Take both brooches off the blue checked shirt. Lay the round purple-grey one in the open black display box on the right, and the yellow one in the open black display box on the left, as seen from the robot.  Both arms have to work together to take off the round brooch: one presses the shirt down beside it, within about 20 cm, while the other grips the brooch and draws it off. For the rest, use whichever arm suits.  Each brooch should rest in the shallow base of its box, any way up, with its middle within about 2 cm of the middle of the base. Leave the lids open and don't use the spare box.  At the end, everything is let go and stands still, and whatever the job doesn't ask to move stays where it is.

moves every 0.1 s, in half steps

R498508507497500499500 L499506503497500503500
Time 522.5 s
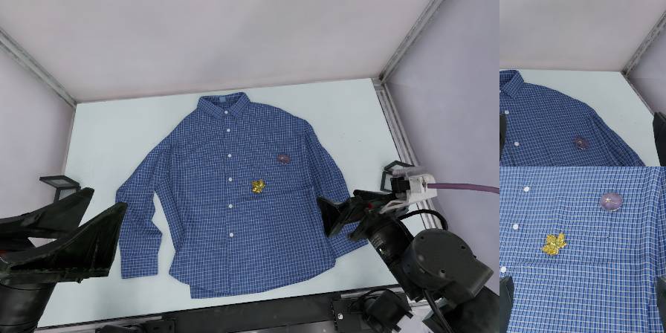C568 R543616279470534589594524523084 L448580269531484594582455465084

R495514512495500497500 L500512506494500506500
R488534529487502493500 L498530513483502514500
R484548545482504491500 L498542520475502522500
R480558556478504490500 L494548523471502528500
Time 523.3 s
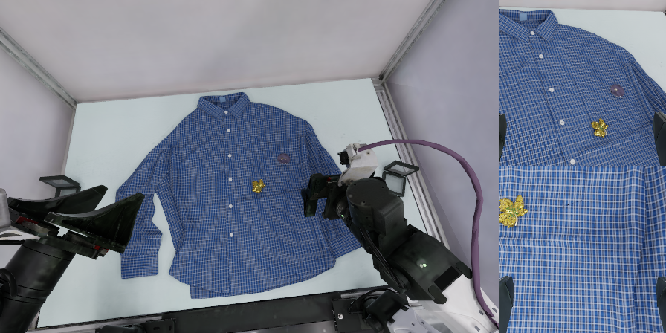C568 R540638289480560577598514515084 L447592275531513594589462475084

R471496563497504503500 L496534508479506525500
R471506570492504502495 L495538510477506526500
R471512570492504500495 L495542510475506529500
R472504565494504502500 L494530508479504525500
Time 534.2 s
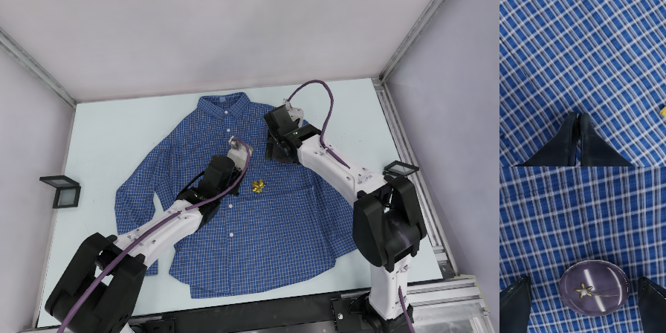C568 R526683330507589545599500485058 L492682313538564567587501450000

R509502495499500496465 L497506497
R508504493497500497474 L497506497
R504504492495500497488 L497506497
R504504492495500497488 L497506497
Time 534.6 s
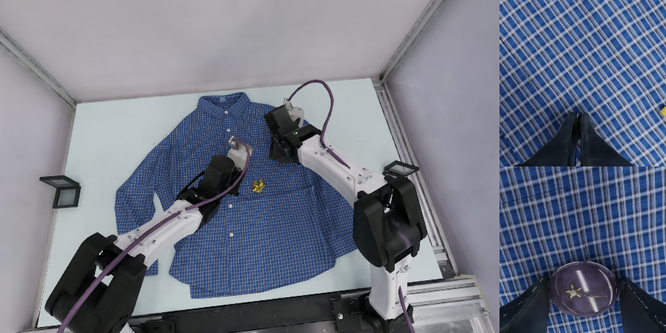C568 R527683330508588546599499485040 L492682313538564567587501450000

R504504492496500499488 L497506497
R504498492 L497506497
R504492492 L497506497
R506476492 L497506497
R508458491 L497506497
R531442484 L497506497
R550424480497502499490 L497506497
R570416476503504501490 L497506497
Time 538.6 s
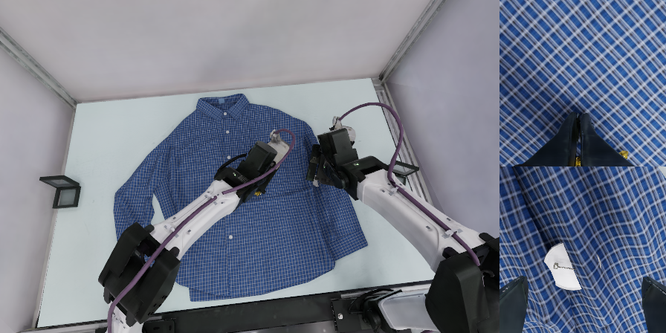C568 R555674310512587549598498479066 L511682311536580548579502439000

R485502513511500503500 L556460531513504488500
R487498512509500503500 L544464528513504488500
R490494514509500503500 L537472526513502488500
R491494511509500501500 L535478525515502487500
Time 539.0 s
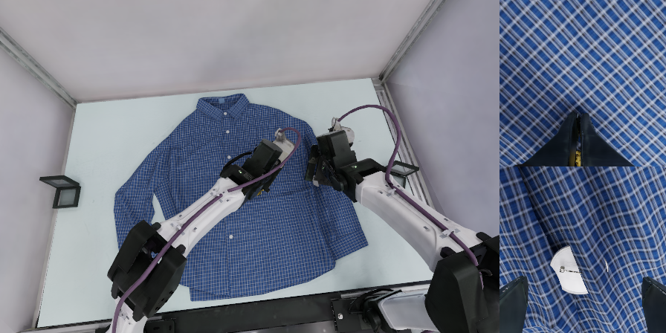C568 R554675310511586550598499479066 L514682312536580548579502438000

R490496507507500502500 L534482523515502487500
R492496507507500502500 L532488523515502487500
R492496507 L532492522513502488500
R491496505 L529496520513502488500
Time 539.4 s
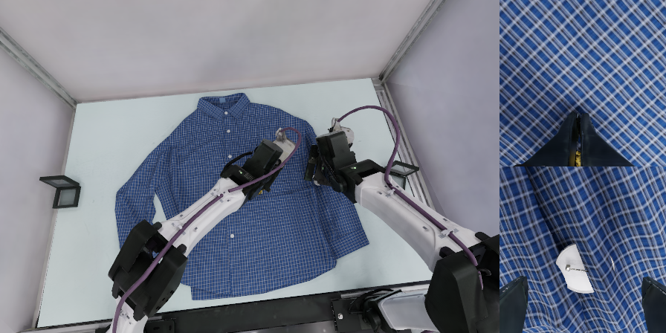C568 R554675311511585551598500479066 L514682313537579549579502438000

R493494504 L527502519512502490500
R497494503 L526502517512502490500
R499494503 L523502514510502491500
L523502512508502491500
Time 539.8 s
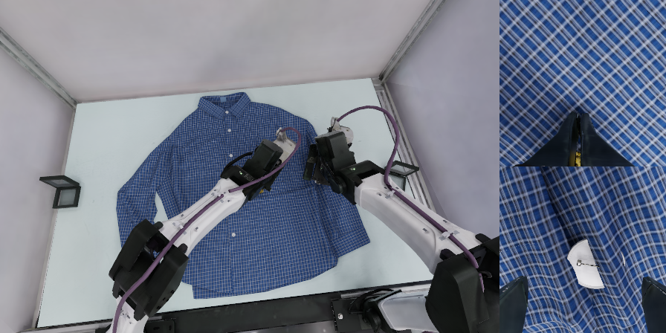C568 R553674311510584553598501479066 L515682313538578550579501438000

L520502511508502493500
L520502511506502494500
L520502511506502494500
L520502511506502494500
L520502511506502494500
R504506499497502499500 L520500511506502494500
R506512500495506497500 L520500511506502494500
R511524501493514498493 L520500511506502494500
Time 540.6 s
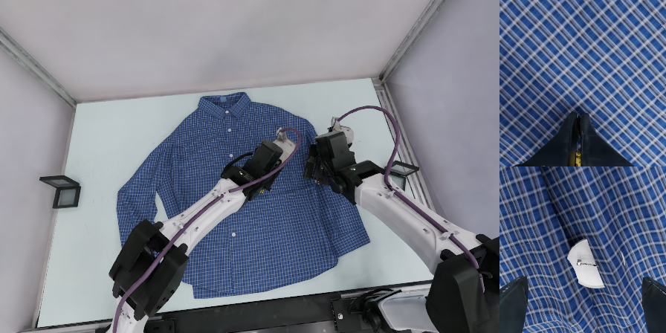C568 R553674312511584553597501478066 L515682313538578550579501438000

R513534502491518497493 L520502511506502494500
R513536502491518497494 L520502511506502494500
R511540503488516495500 L520500511506502494500
R509534503491512497500 L520500511506502494500
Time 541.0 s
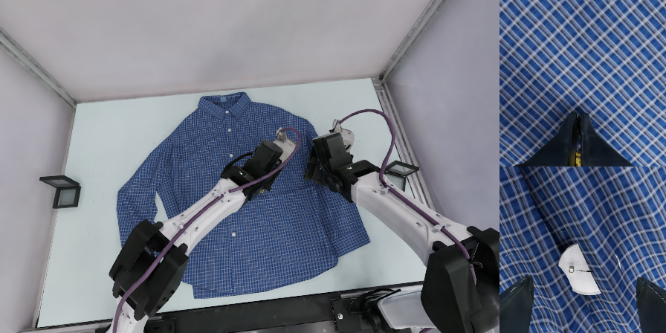C568 R554678311515585550596500471060 L515682313538578550579501438000

R508528506492510496500 L520502511506502494500
R506526506495508497500 L520502511506502494500
R504526507495506497500 L520500511506502494500
R502524508 L520500511506502494500
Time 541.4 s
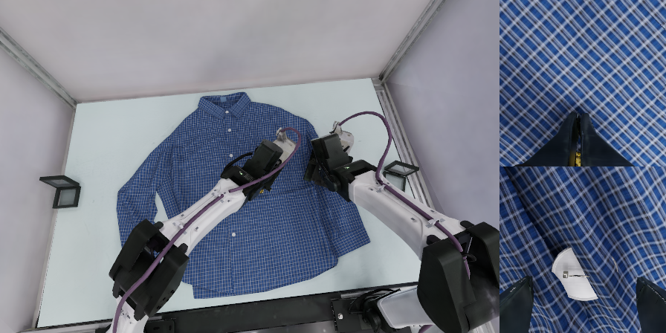C568 R555680311517586549595499468060 L515682313538578550579501438000

R503524510 L520500511506502494500
R503524510 L520500511506502494500
R503520510 L520500511506502494500
R502518508 L520502511506502494500
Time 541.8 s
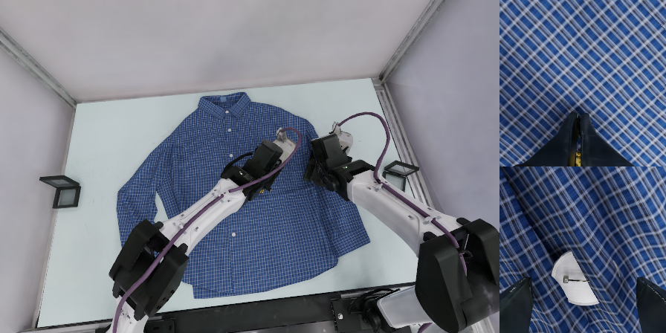C568 R555681311518586548595499468060 L515682313538578550579501438000

R502516508 L520500511506502494500
R502518506 L520500511506502494500
R504518505 L520502511506502494500
R504518505 L520500511506502494500
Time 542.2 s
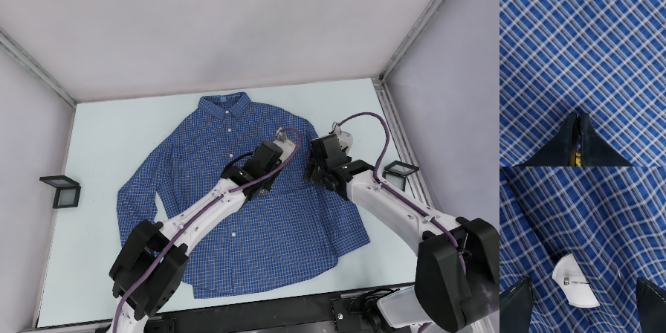C568 R555682311518586548595498468060 L515682313538578550579501438000

R504514505 L520500511506502494500
R500506506 L520502511506502494500
R499506504 L520502511506502494500
R499504503 L520502511506502494500
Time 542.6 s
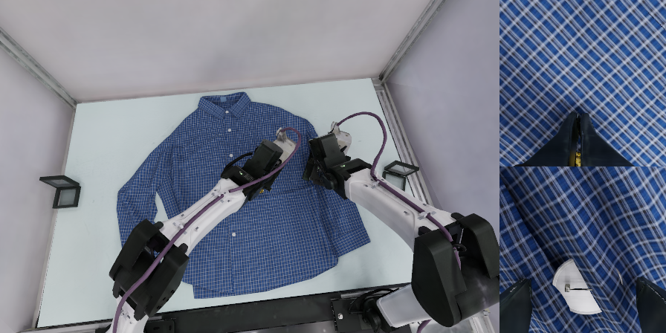C568 R555683312519586548594498467060 L515682314538577550579502438000

R499504498 L519500509506502494500
R499504498 L519500509506502494500
R499504498 L519500509506502494500
R499504498498500501466 L519502509506502494500
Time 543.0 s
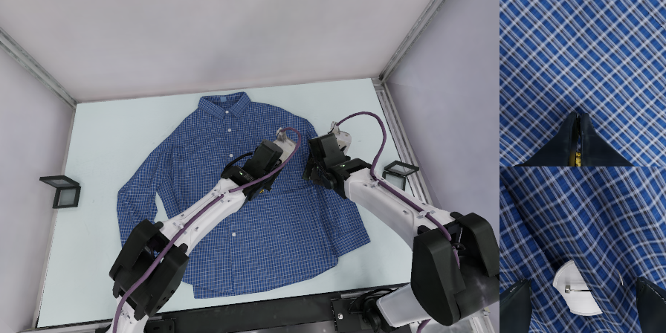C568 R555683312519586548594498467055 L515682314538577550579502438000

R499502498500498500466 L519502509506502494500
R500506494498498501475 L519500509506502494500
R501506491496498499486 L518502509506502494500
R501506491496498499486 L518502509506502494500
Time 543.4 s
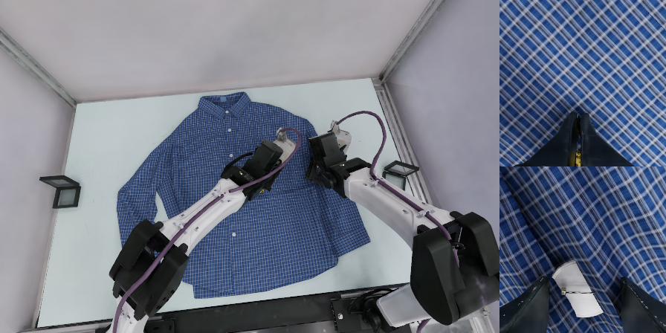C568 R555682313519585549594498467040 L515682314538577551579502438000

R501506491498498501486 L519502509506502494500
R501498491 L519502509506502494500
R501492491 L519502509506502494500
R501476491 L519502509506502494500
R501460491 L519500509506502494500
R505442490 L519502509506502494500
R510424491 L519502509506502494500
R511418495 L518502509506502494500
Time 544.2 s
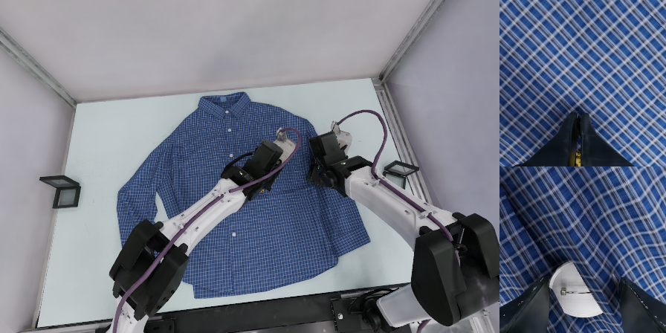C568 R556681311520587544594495467040 L516682314538577551579502438000

R510414505505498503490 L519502509506502494500
R504426511508498504490 L519502509506502494500
R499440509508498504490 L519500509506502494500
R496452508508498506490 L519502509506502494500
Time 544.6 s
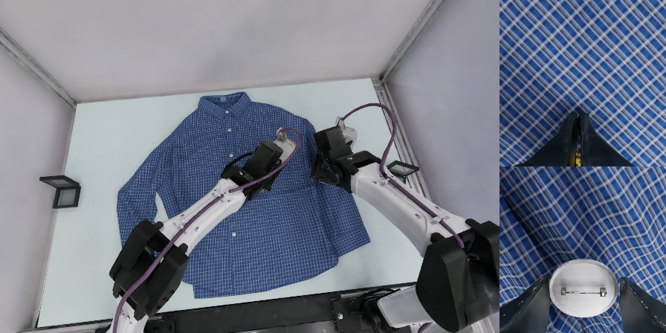C568 R557677311521588543594494467040 L516682314538577551579502438000

R496454508508498506490 L518502509506502494500
R495452512510498505490 L519502509506502494500
R493452513510498505490 L519502509506502494500
R494454514512498505490 L519502509506502494500
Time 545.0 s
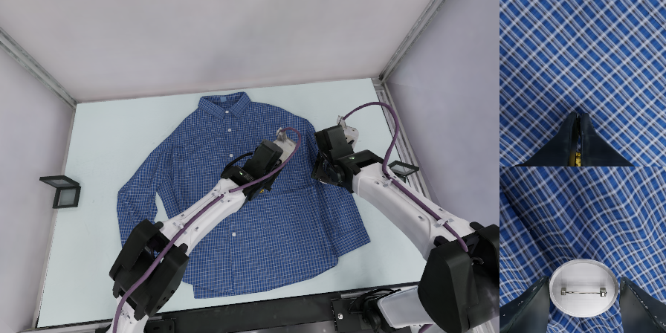C568 R557674311520587544594495467040 L516682314538577551579502438000

R495466512510498505490 L519500509506502494500
R497486505 L519500509506502494500
L519502509506502494500
R500510500 L519502509506502494500
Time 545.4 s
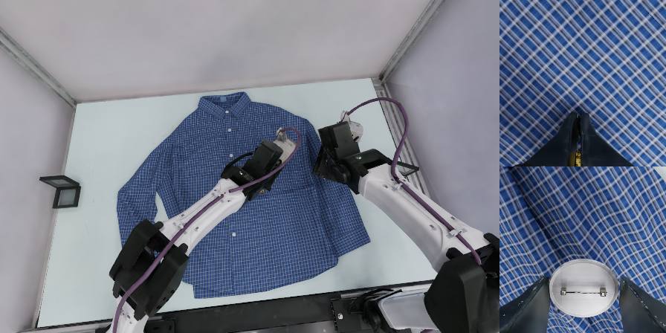C568 R557670312518586548595498467040 L516682314538577551579502438000

R500510500 L518502509506502494500
R500510500 L518502509506502494500
R500508500 L519502509506502494500
R500508500 L518502509506502494500
R500508500 L519502509506502494500
R500508500 L519502509506502494500
R500508500 L518502509506502494500
R500508500 L518502509506502494500
R500508500 L519500509506502494500
R499506498 L519502509506502494500
R501504497 L518502509506502494500
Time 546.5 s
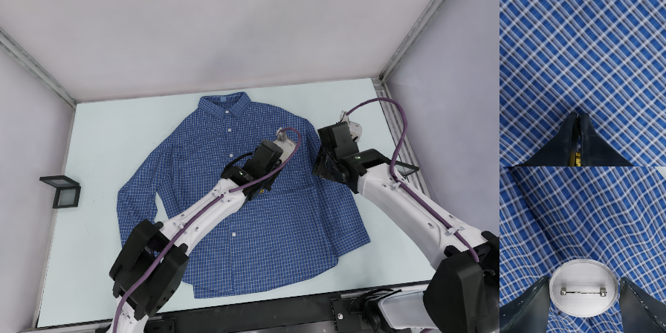C568 R557670312518586548595498468040 L516682314538577551579502438000

L519502509506502494500
L519502509506502494500
R509498495 L518492509506502494500
R519494494 L518484509506502494500
R545482490 L517464507506502494514
R566472484 L514444506506502494507
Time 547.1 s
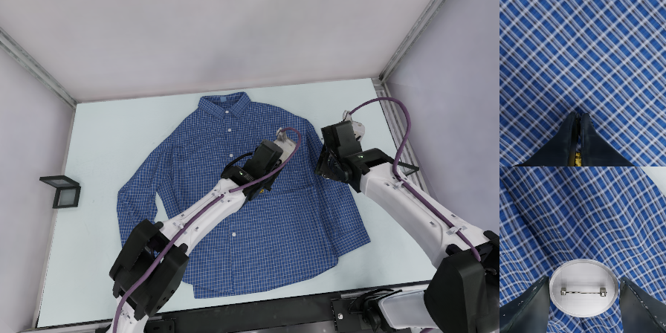C568 R560671312519586547594498466040 L516682314538577550578501438005

R581460479 L504434499506502494529
R585446476 L491426490506500494521
R572446476502494499490 L488420487508500491518
R572456469498492501490 L481420485513500488526
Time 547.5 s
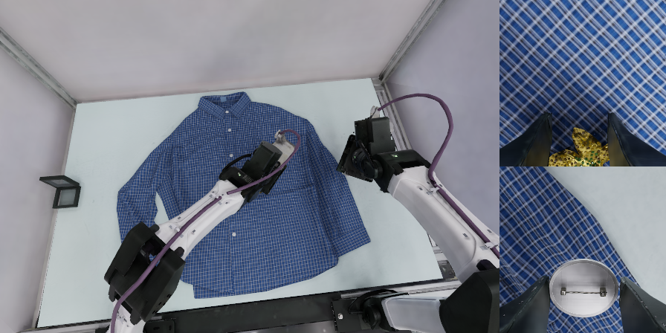C568 R573664312520585549593499464040 L513682310536580548578502438032

R572468463496490499490 L482418491520500483524
R568478462494490500490 L489416499523500480518
R572482463496492499490 L501418510530500474515
R573484465496490501490 L506420519533498471514
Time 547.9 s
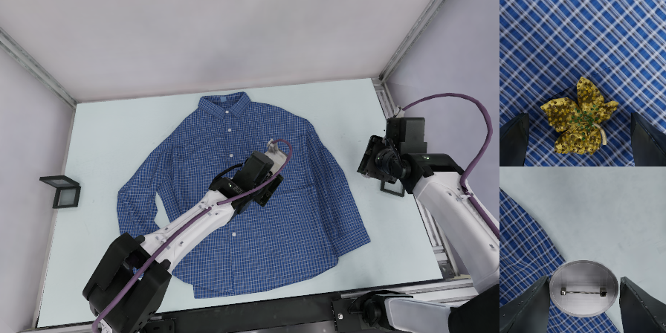C568 R586662309520586547593498464040 L508682303536580548578502438061

R565488467496490501490 L510422524535498470511
R572490469498490501490 L513424527534498473507
R566492471498488501490 L516424533530498474506
R561492473501488502490 L514426531528498477505
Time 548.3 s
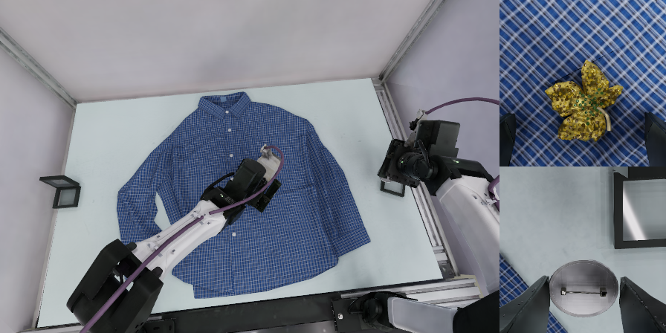C568 R599662306520587546593498464040 L506682302540575553579501438072

R540490479503490501490 L518426530525498478500
R528490483503490501490 L518426530523498480500
R522488489504490501490 L518426530519498481500
R522486491504490501490 L518426530519498481500
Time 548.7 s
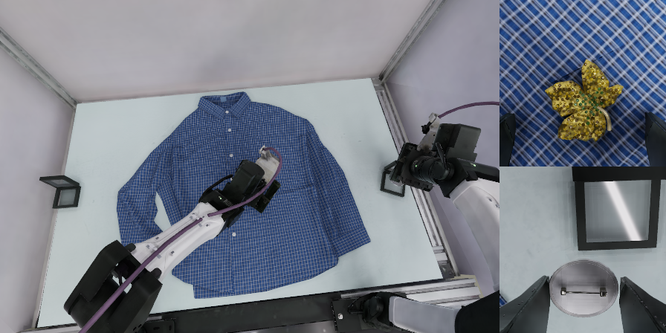C568 R606662304519587545594498465040 L506682302541574554579501438073

R525486492504492501490 L518426530519498481500
R521486494504494501490 L518426530519498481500
R513486496504494501490 L518428530520498483500
R510486499506494500490 L520432530518500484500
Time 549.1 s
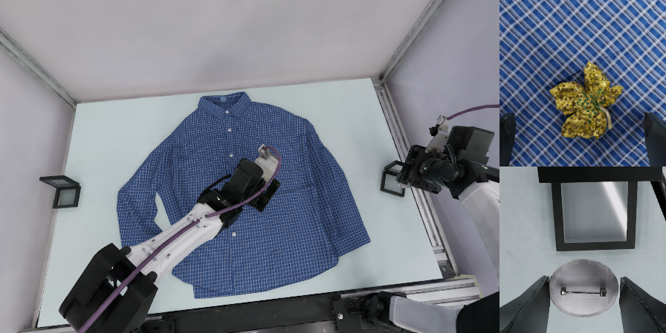C568 R610662303518587545594498466040 L506678303542571556579501439073

R511486501506494500490 L518446526515500487500
R513486500506494500490 L514468519510500491500
R511486501506496500490 L510488512505500496500
R505486503506496500490 L506496506
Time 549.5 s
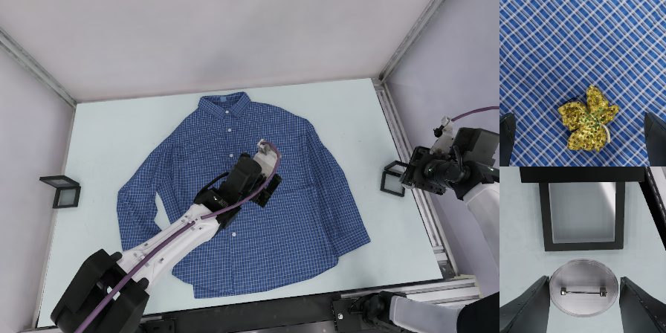C568 R612662302518587545594498466040 L508673305546566560579501439073

R499486504506496500490 L503500503
R498486507506496500490 L503500503
R497486505504496501490 L503500503
R497488505504496501490
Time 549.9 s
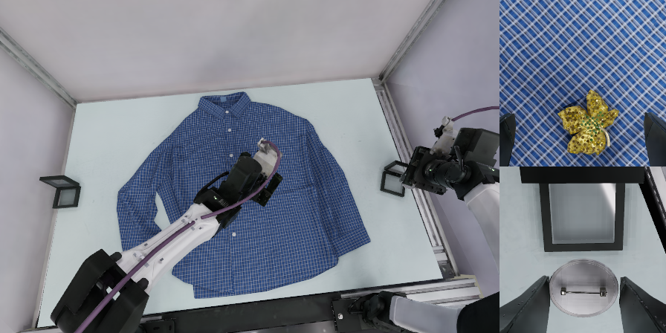C568 R612662302517587546595498467040 L508672306546565561579501439073

R499488504 L500506500
R499488504 L499510496
R501488504 L499512496
R501488504 L499512496
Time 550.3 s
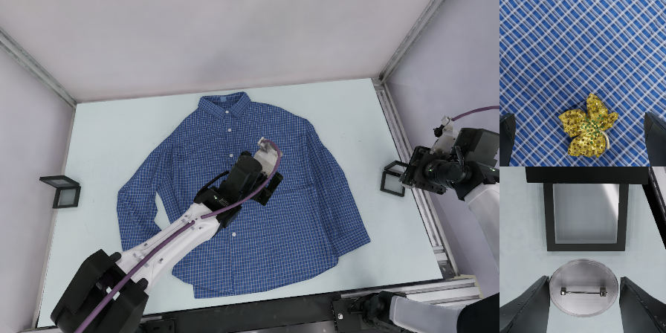C568 R612662302516587546595499468040 L508671306546564561579501439073

R503490503 L499512496
R503494501 L499510496
R503496501 L499510496
R501496502 L499510496
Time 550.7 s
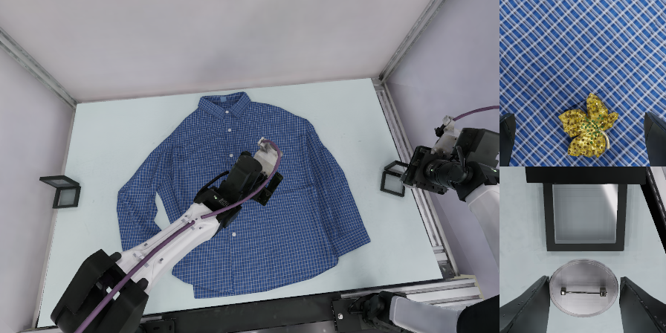C568 R612661302517587547595499468040 L508672306546565561579501439073

R501496502 L497510497
R501496502 L497508497
L497506497
L499504496
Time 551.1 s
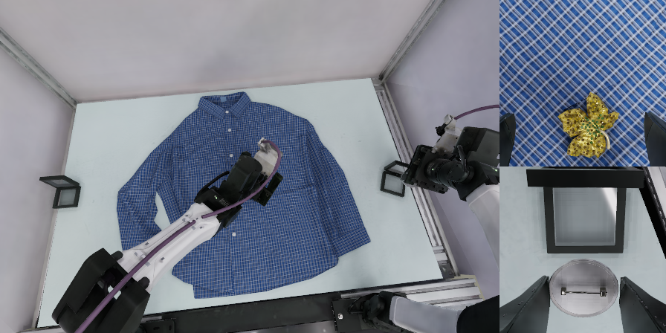C568 R612661303517586548595499468040 L508672306546565560579501439073

L497504499
L497504499
L497504499
hold
R501514502 L499506498498496501500
R501524504 L499510496498490501500
R505550511 L498518494496480501494
R507574517 L496524495496472501494
R509600516 L500528492495466504490
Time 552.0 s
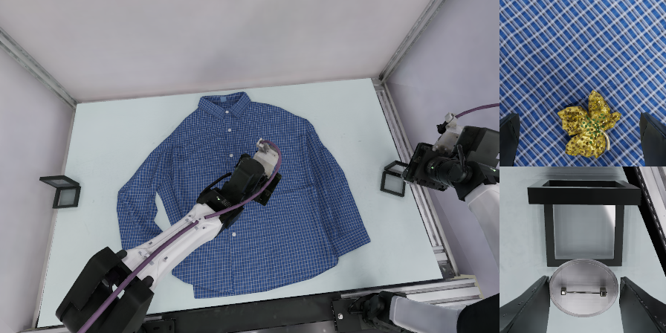C568 R613662305518584550595499468040 L508675306541566562584500445067

R508624512492502502490 L499530490495464504494
R507616508492502502490 L498528492497466503494
R507598508 L496522499499470503500
R506576506 L495516506502478499500
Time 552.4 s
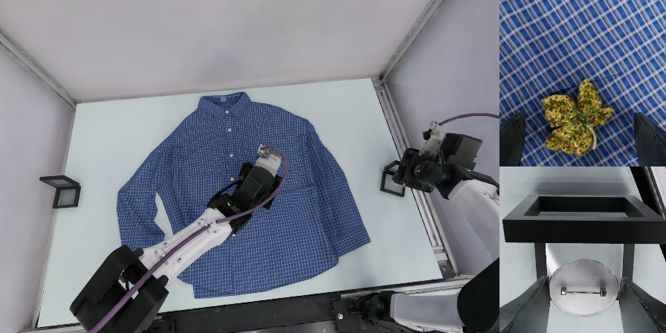C568 R614674307517586549595499468040 L508680303531570565590500456061

R503566503 L496516508502486499500
R501560496 L499510509504492499500
R499558490494502502490 L500510508504494499500
R498552486492502502490 L500510506
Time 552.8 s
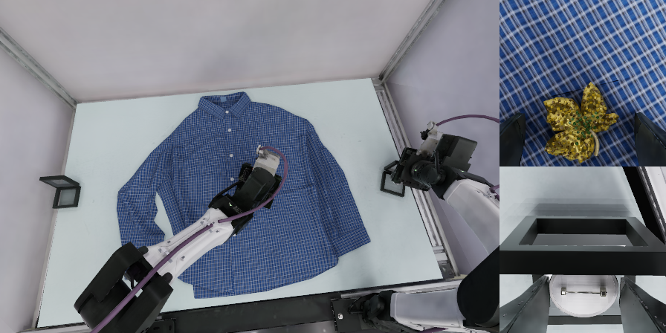C568 R615677309518584551595499468040 L508682304529569566591500460061

R497548482491502505490 L499508504
R496546480491502505490 L499508503
R494546481491502505490 L498508501
R494546481491502505490 L498508501
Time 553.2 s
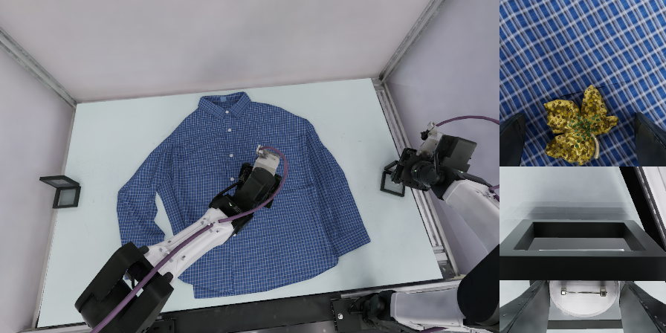C568 R615678309518584551595499468040 L508682304529569566592500460061

R492542481491502505490 L498508501
R494528487492500502514 L498508501
R499508496498500501506 L497508499
R500500500500500500505 L497508499
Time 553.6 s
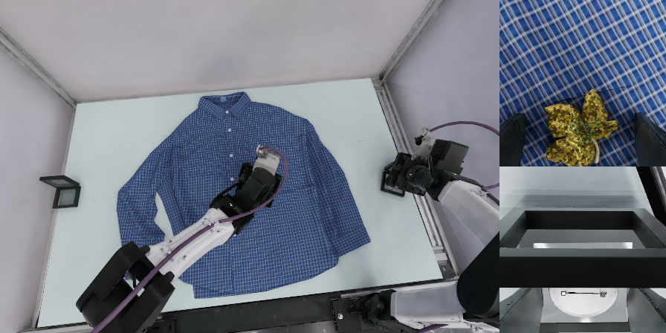C568 R614683307517586548595499468047 L508682305528568568592500461061

L497508497
L497508497
L496508495
L496508495
R499494498 L496508495
R499488496 L496506495
R498468492 L496506495
R496448489 L496506495
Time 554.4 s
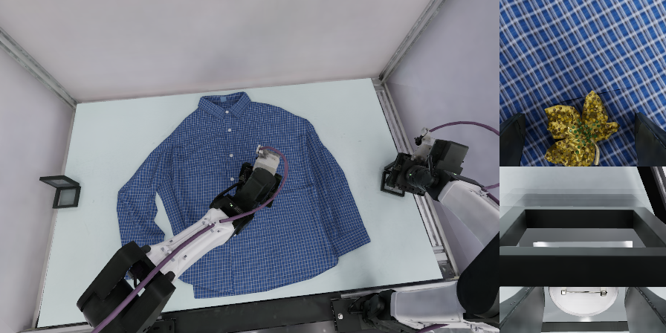C568 R614683307517587547595499468046 L508682305528568568592500461061

R494422479 L496506495
R494402479 L496506495
R496394487508500498500 L496506495
R500400494508500498525 L497506497
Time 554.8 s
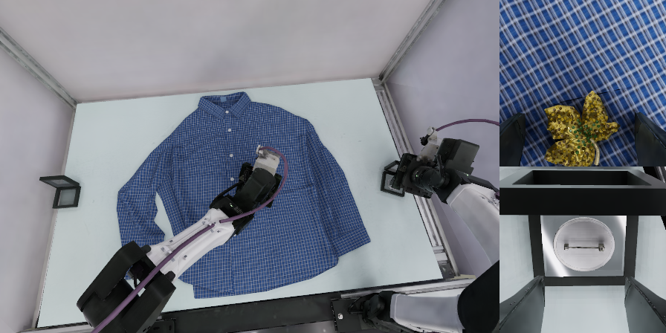C568 R613674303516587546595499468049 L508682305528568568592500461061

R498416492506500498525 L497506497
R497430490502500499519 L496506495
R497436490 L496506495
R498436494 L497506497
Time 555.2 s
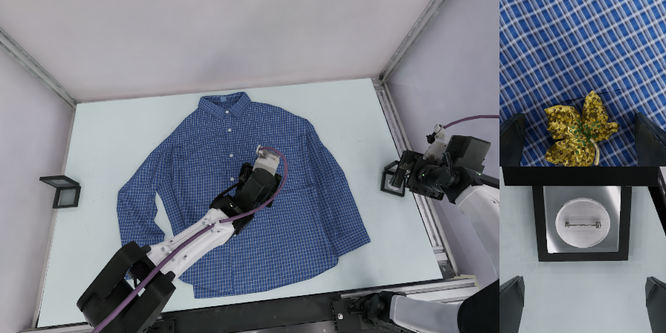C568 R612669301516588545595499468071 L508682305528568568592500461061

R499438498506500498500 L497506497
R500440500508500498513 L497506497
R501440502508500498513 L496506495
R501440502508500498509 L497506497
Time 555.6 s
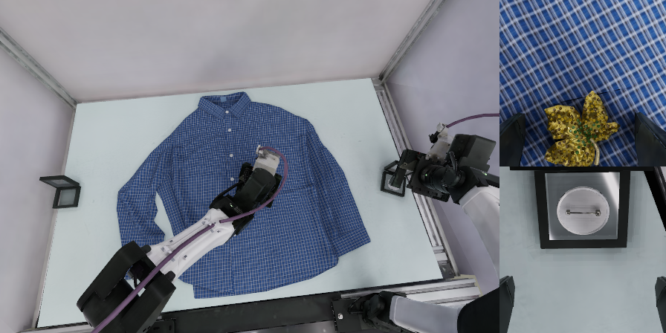C568 R612667300516588544595499468083 L508682305528568568592500461061

R501440504510500497500 L497506497
R502446506509500495500 L496506495
R502452506509500495500 L496506495
R504456507508500498500 L496506495
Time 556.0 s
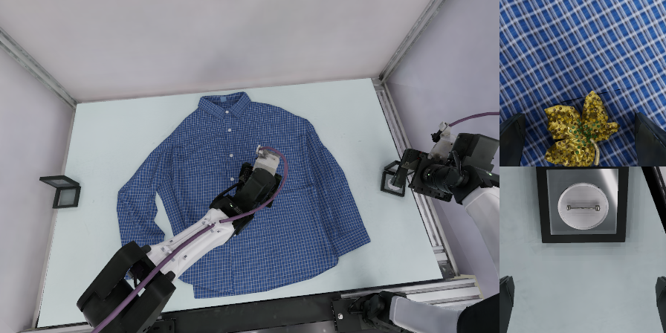C568 R612665299516588544595499468083 L508682305528568568592500461061

R505458509508500498500 L497506497
R503458510510500497500 L497504497
R503462510510500497500 L496506495
R501474504506500498500 L497506497
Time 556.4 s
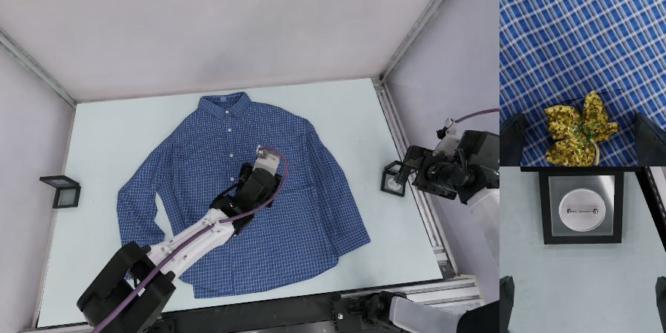C568 R612660300517586547595499468083 L508682305528568568592500461061

R501488502 L496506495
L497506497
R499508498 L497504497
R497508499 L496506495
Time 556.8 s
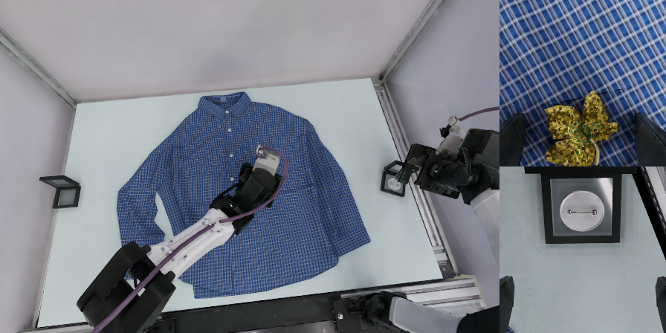C568 R612658301517586548595499468083 L508682305528568568592500461061

R500508500 L496506495
R500506500 L497504497
R500506500 L497506497
R500506500 L496506495
R500506500 L496506495
R500506500 L496506495
R500506500 L497506497
R500506500 L496506495
R500504500 L497504497
L496506495
